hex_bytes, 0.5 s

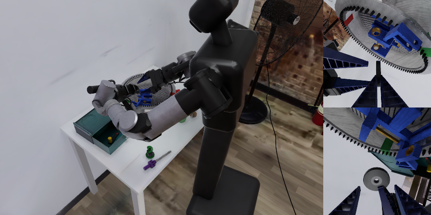R -111 847 1030, -83 56 4, 26 45 -85, 59. L -139 853 1014, 41 56 72, -83 56 4, 8. Camera 1044, 0 70 72, 100 -1 0

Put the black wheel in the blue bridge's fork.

8038037068008008006DF8057FE801800800800FFF
